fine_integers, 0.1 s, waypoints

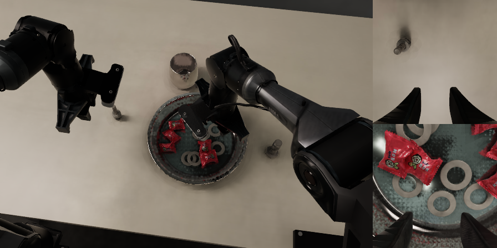R 315 -49 54, -1 -1 -100, 74 67 -1, 45. L 274 228 132, -1 0 -100, -100 4 1, 27. Camera -13 -19 741, 42 6 -91, 13 -99 0
31507,-4930,5373,-12786,-28631,215,4532,27425,22788,13189,21743,-22577,-87,2743

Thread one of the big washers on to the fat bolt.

31876,-4758,4843,-15746,-27132,17,4432,27507,22709,13195,21697,-22745,-116,2680
